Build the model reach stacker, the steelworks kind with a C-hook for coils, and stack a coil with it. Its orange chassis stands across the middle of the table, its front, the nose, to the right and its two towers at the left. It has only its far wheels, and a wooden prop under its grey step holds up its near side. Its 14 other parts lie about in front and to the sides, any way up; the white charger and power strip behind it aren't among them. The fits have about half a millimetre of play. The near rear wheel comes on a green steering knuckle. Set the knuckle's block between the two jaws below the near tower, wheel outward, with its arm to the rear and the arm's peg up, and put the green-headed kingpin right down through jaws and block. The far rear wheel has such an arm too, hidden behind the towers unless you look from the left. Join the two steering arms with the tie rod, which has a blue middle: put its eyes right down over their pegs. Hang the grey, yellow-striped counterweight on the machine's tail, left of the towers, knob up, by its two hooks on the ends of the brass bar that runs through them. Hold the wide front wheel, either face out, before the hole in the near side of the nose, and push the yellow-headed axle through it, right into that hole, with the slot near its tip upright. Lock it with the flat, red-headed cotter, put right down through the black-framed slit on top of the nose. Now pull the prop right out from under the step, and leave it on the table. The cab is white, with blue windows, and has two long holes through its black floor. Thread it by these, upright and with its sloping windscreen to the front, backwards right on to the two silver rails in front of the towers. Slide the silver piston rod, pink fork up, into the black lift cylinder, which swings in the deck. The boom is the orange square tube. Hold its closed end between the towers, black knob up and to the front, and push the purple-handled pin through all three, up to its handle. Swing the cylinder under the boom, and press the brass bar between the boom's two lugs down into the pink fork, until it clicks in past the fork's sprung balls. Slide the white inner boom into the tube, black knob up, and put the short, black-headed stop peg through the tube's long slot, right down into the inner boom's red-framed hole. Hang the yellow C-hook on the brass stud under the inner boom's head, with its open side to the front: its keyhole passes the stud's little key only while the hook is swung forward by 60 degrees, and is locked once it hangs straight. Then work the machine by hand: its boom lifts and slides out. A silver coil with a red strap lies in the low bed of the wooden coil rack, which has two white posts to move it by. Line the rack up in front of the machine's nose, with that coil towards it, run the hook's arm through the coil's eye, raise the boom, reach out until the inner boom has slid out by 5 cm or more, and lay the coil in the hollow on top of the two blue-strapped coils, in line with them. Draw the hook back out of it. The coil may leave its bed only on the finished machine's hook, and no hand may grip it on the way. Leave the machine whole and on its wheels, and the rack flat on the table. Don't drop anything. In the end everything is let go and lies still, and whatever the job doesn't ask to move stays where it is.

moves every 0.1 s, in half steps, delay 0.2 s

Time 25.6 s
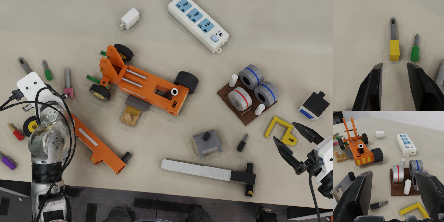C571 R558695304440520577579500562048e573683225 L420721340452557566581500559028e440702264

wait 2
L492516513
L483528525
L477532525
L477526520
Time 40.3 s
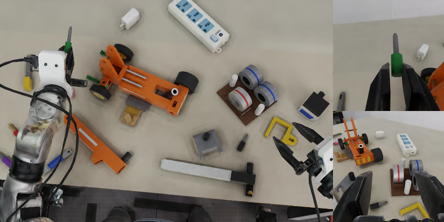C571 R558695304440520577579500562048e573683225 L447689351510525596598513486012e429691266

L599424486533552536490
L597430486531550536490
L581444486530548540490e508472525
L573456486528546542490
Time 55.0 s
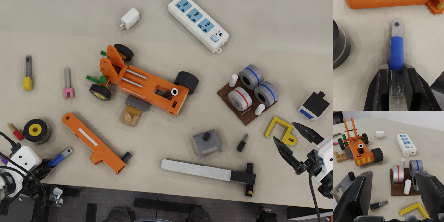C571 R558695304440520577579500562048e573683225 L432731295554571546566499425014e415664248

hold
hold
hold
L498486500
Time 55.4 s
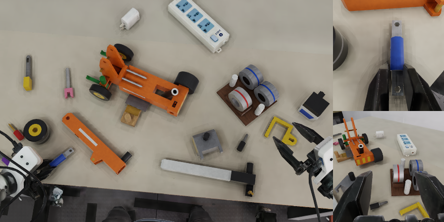C571 R558695304440520577579500562048e573683225 L433731295554570546565499424014e415663248

L500472500
L492448503488498500490
L487430508476494499490
L484426529466488503490
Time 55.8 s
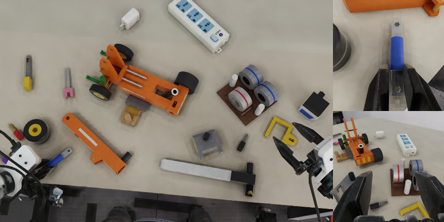C571 R558695304440520577579500562048e573683225 L432728295553572544564500423014e416660249

L493430548464482503490
L507446576472476502490
L513456591480474503490
L521470602489474506490
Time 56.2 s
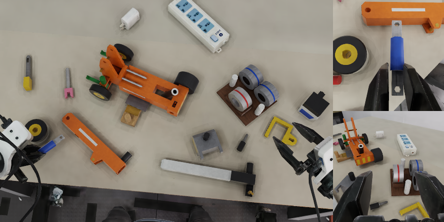C571 R558695304440520577579500562048e573683225 L430716301549580534568488428014e419652252

L516468611496472513490
L511482604494470513490
L516496597492470511490
L518502598495470511490
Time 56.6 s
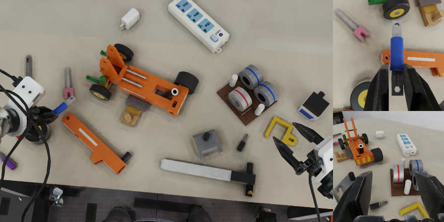C571 R558695304440520577579500562048e573683225 L438708322546581537576485437014e419666260

L522506600501472510490
L527520593512474510490
L533526588522478511490
L541528575532486510490
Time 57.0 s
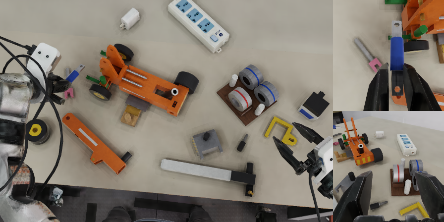C571 R558695304440520577579500562048e573683225 L443709340536583543586488451014e430671276

L544524566538492509490
L539518549533496505490
L538510541529500502490
L530502528518502499490
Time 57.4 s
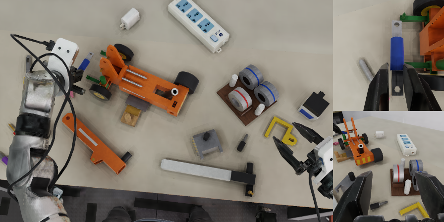C571 R558695304440520577579500562048e573683225 L448718350525579557591501459014e437677280

L523496519512504498490
L516490512508504499490
L518488510506504499490
L517486508506504499490
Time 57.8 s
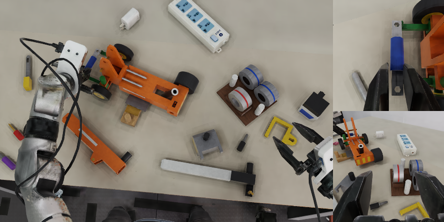C571 R558695304440520577579500562048e573683225 L451722353524574563592504460014e439681280

L517486508506504499490
L519486507506506497490
L517484508506506497490
L515486508504504499490
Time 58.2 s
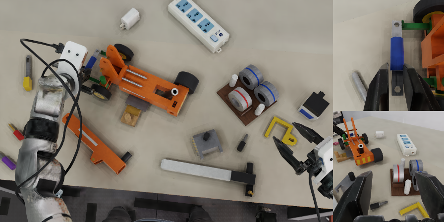C571 R558695304440520577579500562048e573683225 L451722353524574563592504460014e439682280

L511488507
L509492505
hold
hold
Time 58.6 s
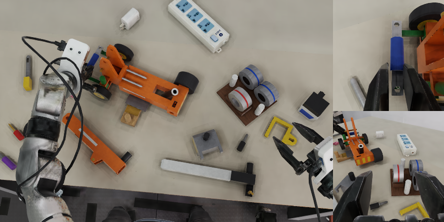C571 R558695304440520577579500562048e573683225 L452720354525572564591505459014e440681281

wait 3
L500506500500500498490
L502510500
L502508500
L498506498
L496510499
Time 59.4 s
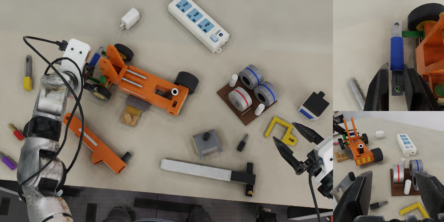C571 R558695304440520577579500562048e573683225 L453720355526572564591505459014e440681281

L498514498
L496518499
L497518496
L495520497
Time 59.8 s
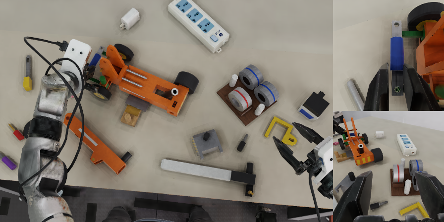C571 R558695304440520577579500562048e573683225 L453721355526572564591504459014e440682281

L497522496
L495522495
L495520493
L497512494
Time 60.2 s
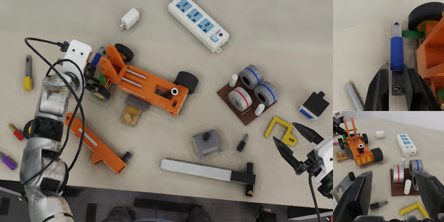C571 R558695304440520577579500562048e573683225 L453723355526571565591505459014e441682281

L497510494
L497508494
L497508494
L497506496
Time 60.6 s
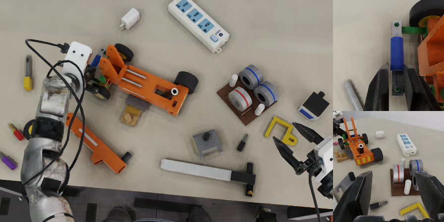C571 R558695304440520577579500562048e573683225 L453724355526572565591505459014e441683281

L497504496
L497504496
hold
hold
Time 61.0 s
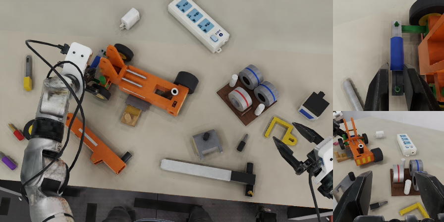C571 R558695304440520577579500562048e573683225 L453724355526572565591505459014e441683281

hold
hold
L500500500502500500514
L500500500502500500512
L500500502500500500509
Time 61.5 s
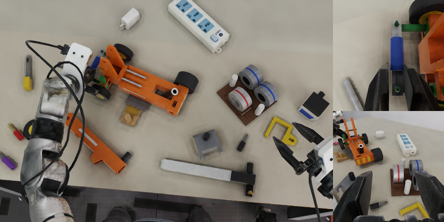C571 R558695304440520577579500562048e573683225 L453725354526572564591505459015e441683280

L501492506
L499494504
L504498501
L501490496
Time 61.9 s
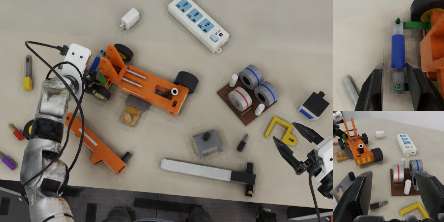C571 R558695304440520577579500562048e573683225 L452725354525573564591504459024e441683280

L496486488
L493478483
L493474481
L497464476493502495500
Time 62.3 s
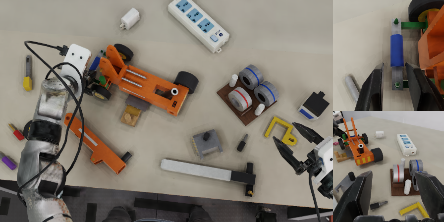C571 R558695304440520577579500562048e573683225 L452724353525572564591505458024e439683279

L492456475491502495500
L497446462483506492500
L504436455479510491500
L521432438472520486500
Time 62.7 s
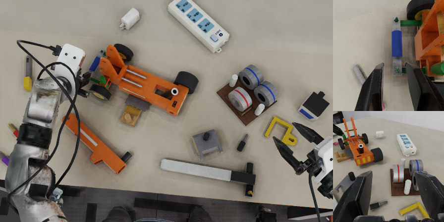C571 R558695304440520577579500562048e573683225 L450718349526575561590504457024e435680277

L536438424465526485500
L567464418476534485500
L589484419488538488500
L604492421500540486500
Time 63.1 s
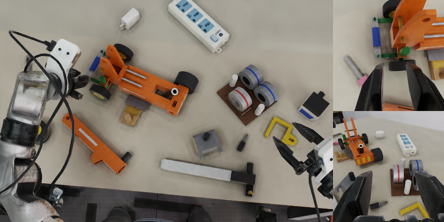C571 R558695304440520577579500562048e573683225 L454705339538580546584491447024e431673277

L605484428508540485500
L609482430510540482500
L607480430510538484500
L603484431510538484500
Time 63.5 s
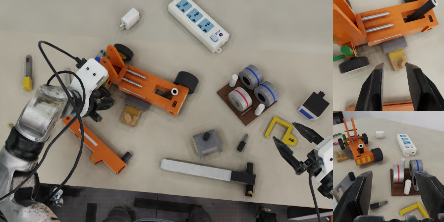C571 R558695304440520577579500562048e573683225 L472705326553578534568485428024e430676275

L599488431508538487500e515518506
L600500437512534484500e517522504
L607508440516532482500
L611528456527526474510
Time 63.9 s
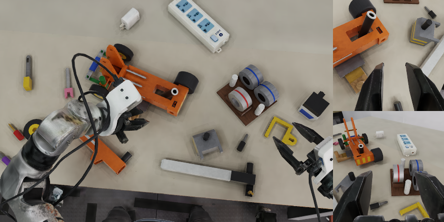C571 R558695304440520577579500562048e573683225 L490703314566571524547485413024e433683275

L605546473534518471510
L576544497535506475509
L557528504532502481505
L529512506519502489500
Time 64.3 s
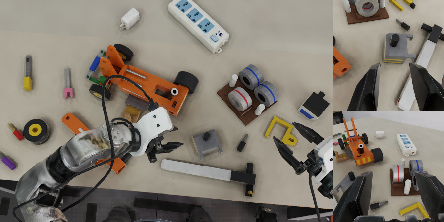C571 R558695304440520577579500562048e573683225 L509709305579558522532492406034e437691273

L511506505507500495500
L501502504
hold
hold
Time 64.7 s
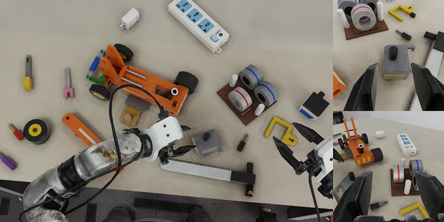C571 R558695304440520577579500562048e573683225 L514711305583550526530500405037e439696270

hold
hold
hold
hold
hold
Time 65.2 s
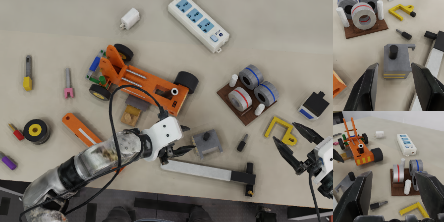C571 R558695304440520577579500562048e573683225 L514712306583550526531500405037e439696270

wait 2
L517514506
L530524510
L534530509
L526526510
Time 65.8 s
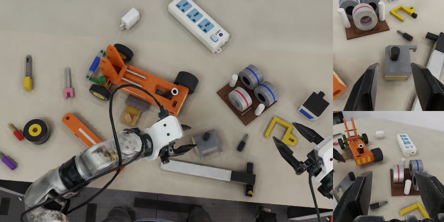C571 R558695304440520577579500562048e573683225 L515712306583549527531499405037e440697270

L523520507
L521516505
L517514504
L513510504
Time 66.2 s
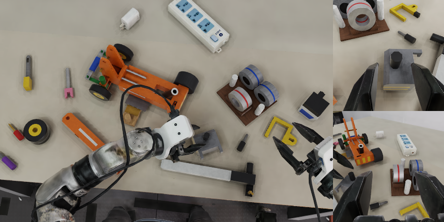C571 R558695304440520577579500562048e573683225 L520717308583549527531499405037e445698271

L513508504
L517506504
L516506502
L514504500
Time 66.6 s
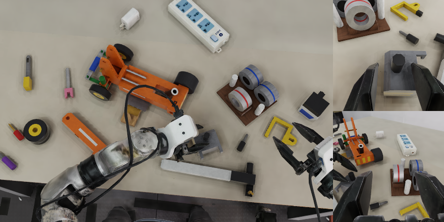C571 R558695304440520577579500562048e573683225 L522719309582550527532499405037e447699272

L508502499
L506498499
L504496497502504500463
L504498497502504500463
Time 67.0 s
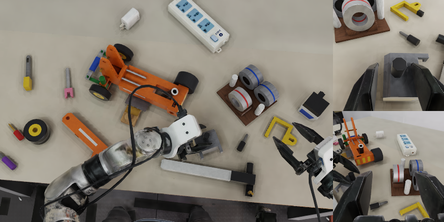C571 R558695304440520577579500562048e573683225 L524720309582550527532499405037e448699272

L504498497502504500477
L502498500502502500487
L500498500502500500487
L500498500502500500487
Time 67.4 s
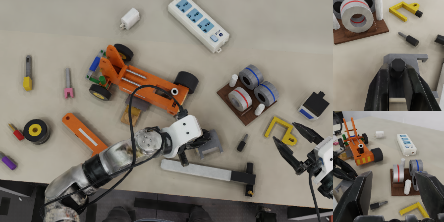C571 R558695304440520577579500562048e573683225 L524720309583549526531500405014e448699272

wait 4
L500484500
L498470500
L478446503498496500490
L460428506498494498490
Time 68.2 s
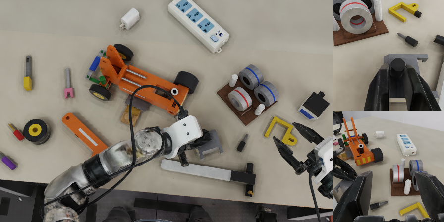C571 R558695304440520577579500562048e573683225 L524719309583549526530501405014e448699273

L433420510498488498490
L421416509498486498490
L404430518498478498490
L392446523496472499490
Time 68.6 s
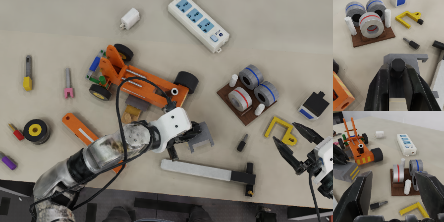C571 R558695304440520577579500562048e573683225 L516707311581550531535502406014e442695274

L383466531495466497490
L380474535497464496490
L375480542499462496490
L378478548501464496490e462490457
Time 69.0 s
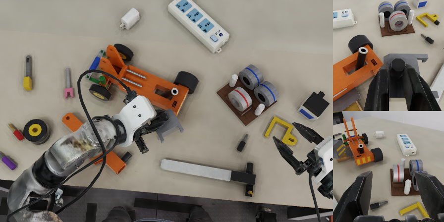C571 R558695304440520577579500562048e573683225 L496699315574551544551502414014e432690269

L379476556501464494490e471486468
L374476563501464496490
L370476565502464498490
L370474567502466498490
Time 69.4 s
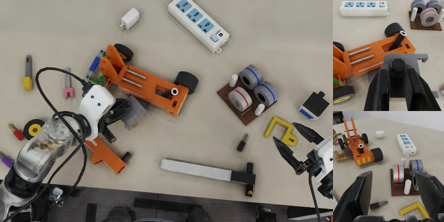C571 R558695304440520577579500562048e573683225 L476697323564550558567500426014e425688262

L372474567500468498490
L370476569500468500490
L390486576500470500490
L403504583498470500490
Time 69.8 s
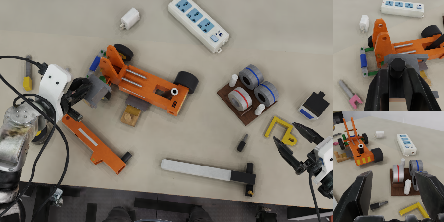C571 R558695304440520577579500562048e573683225 L455693334553549569579500439014e422683262

L442530587498472500490
L472552589496476501490
L503560576496484503490
L513556563497488505490
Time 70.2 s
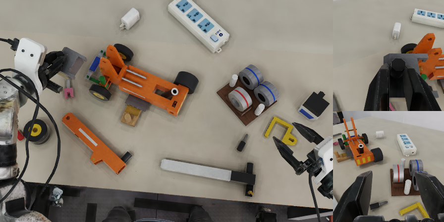C571 R558695304440520577579500562048e573683225 L444693349543548577588499452014e426679270

L520548542497492505490
L525536531499492504490
L516518514501494504490
L512508502
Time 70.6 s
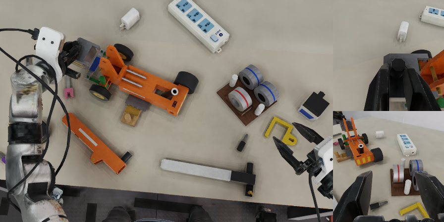C571 R558695304440520577579500562048e573683225 L449702359539549578590498456014e436681278

L502496500
L502496500
L500496500
L500496500
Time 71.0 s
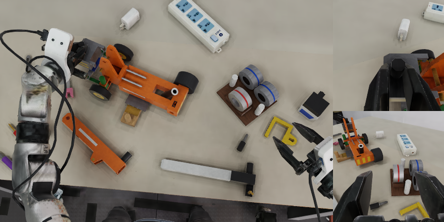C571 R558695304440520577579500562048e573683225 L451705360536550579591501458014e437682279

L500496500
hold
L498496500
L498496500
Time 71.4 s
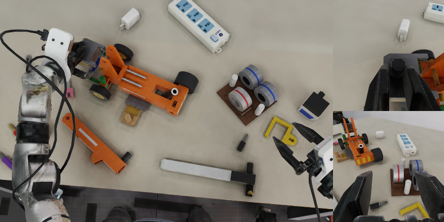C571 R558695304440520577579500562048e573683225 L451704360536550579591501458014e437682279

hold
L496496501
L498496502
hold
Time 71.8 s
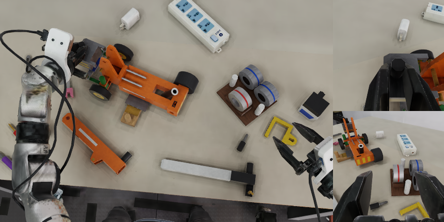C571 R558695304440520577579500562048e573683225 L451704360536550579591500458014e437682279

hold
hold
hold
L504500499
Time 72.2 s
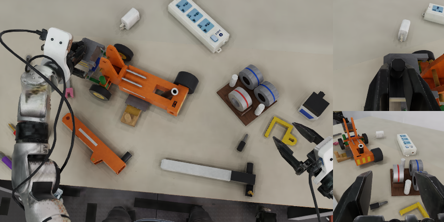C571 R558695304440520577579500562048e573683225 L450704360536550579591500459014e437682279

L506502497500502502490
L510502497
L511506494
L509508493
L511508492
L511506494
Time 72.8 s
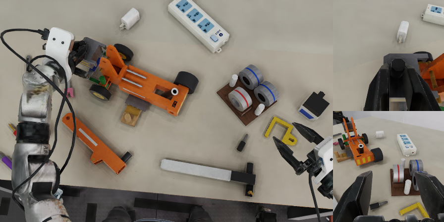C571 R558695304440520577579500562048e573683225 L452703360536550579591502458014e437682279

L511504494
L509506495
L507508495
L508506497
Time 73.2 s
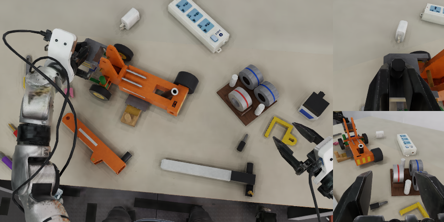C571 R558695304440520577579500562048e573683225 L452704360535550579591502458014e437683278

L506506497
L506506497
L506506497
L504504497
hold
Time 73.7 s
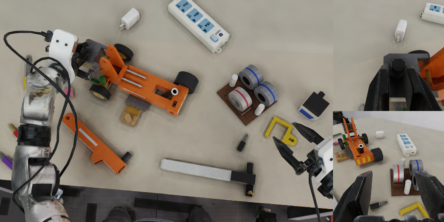C571 R558695304440520577579500562048e573683225 L453704359535550579591502458014e437683278

hold
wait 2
L506502497
L510500497
L513500494
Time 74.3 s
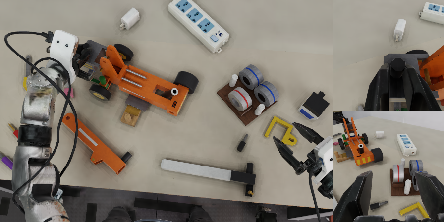C571 R558695304440520577579500562048e573683225 L453704359536550579591501458014e437684278

L513500494498502500490
L510500497
L504500499
hold
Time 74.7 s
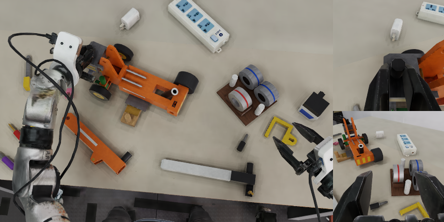C571 R558695304440520577579500562048e573683225 L455705358536550578591501458014e437684277

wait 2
L502504500
L502508500
L500510500
L500512500
L500516500
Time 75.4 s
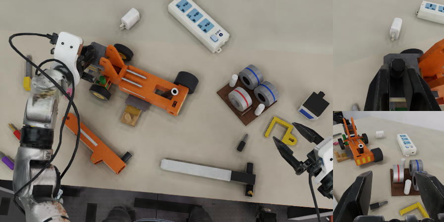C571 R558695304440520577579500562048e573683225 L456705358536551578591501458014e437685277

L500516500
L500512500
L502508500
L502504500
